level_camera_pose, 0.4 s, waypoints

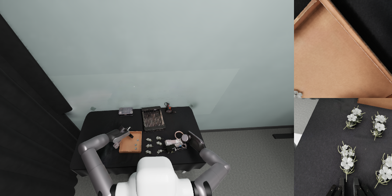R 151 1261 423, -73 67 -15, -20 0 98, 16. L -172 1262 572, 16 96 21, -77 -1 64, 19. Camera 1277, -1 76 65, 100 1 0
R538815356427567485480500598016 L457815393516596521423499564019

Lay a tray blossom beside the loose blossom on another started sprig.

R538816356427567484479501598009 L460808391516597520423500564012
